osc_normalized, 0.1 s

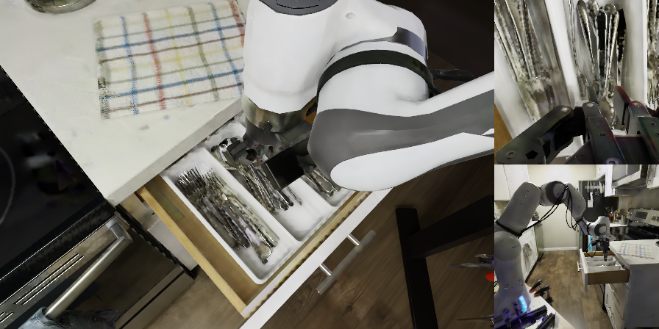R 670 -130 -72, 5 -6 -100, 83 56 1, 22. Camera 685 143 429, 2 -45 -89, -100 -5 0

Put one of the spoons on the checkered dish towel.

[0.010, -0.005, -0.023, -0.005, 0.007, 0.000, 0.49]
